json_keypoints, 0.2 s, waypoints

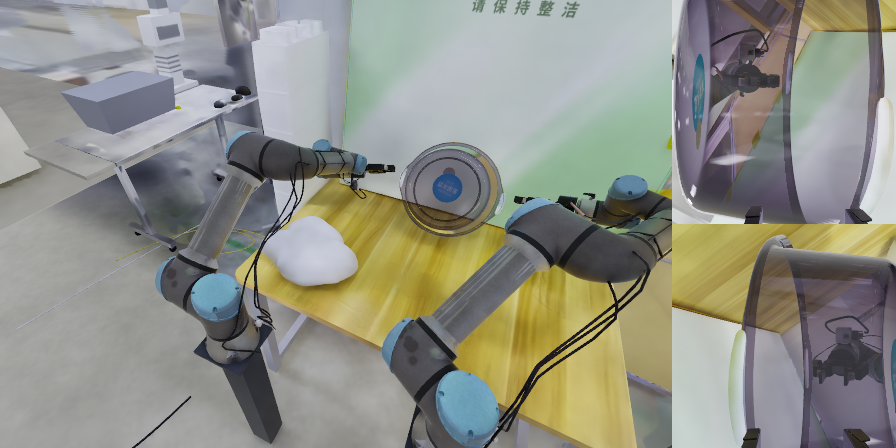R 787 -369 211, 17 97 -19, -81 25 53, 50. L 809 101 211, 22 -96 14, 81 10 -58, 50. Camera -330 -189 886, 69 33 -64, 43 -90 -1
{"right": {"points": [766.0, -485.3, 234.1, 815.2, -378.1, 192.8, 758.5, -360.6, 230.0]}, "left": {"points": [782.4, 217.1, 194.3, 837.4, 104.9, 191.2, 780.8, 97.8, 231.5]}}

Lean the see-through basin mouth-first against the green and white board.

{"right": {"points": [737.8, -488.9, 285.1, 787.2, -381.8, 243.7, 730.1, -364.2, 281.1]}, "left": {"points": [755.3, 224.1, 244.8, 810.2, 111.9, 241.3, 753.9, 104.8, 281.7]}}
